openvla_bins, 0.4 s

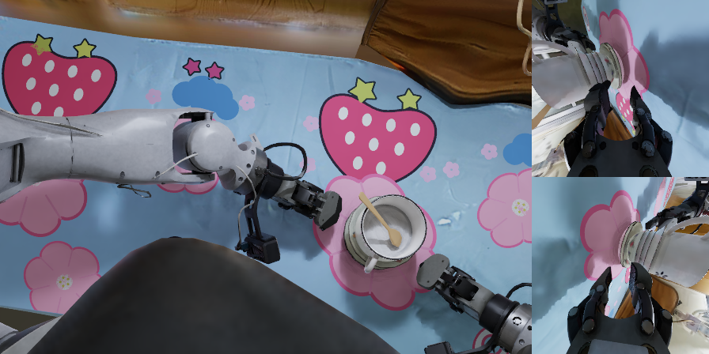R 261 153 996, -69 -42 59, -40 -46 -79, 30. L 99 58 1013, 79 43 44, -46 -4 89, 31. Camera 1053, 0 -18 -98

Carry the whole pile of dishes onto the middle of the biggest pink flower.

128 128 128 128 128 128 67 128 127 127 128 128 128 67
